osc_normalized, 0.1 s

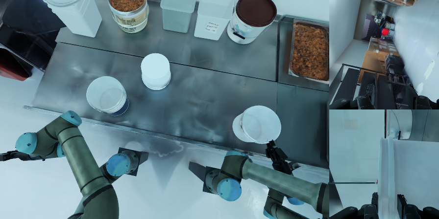R 288 -509 211, 87 50 3, 2 2 -100, 29. L -47 808 357, -29 95 -14, 28 -5 -96, 47. Camera 136 73 1110, 24 5 -97, 20 -98 0

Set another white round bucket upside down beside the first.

[0.002, 0.006, 0.143, -0.008, -0.003, 0.008, 1.00, -0.026, -0.007, 0.083, 0.158, -0.173, 0.147, -0.06]
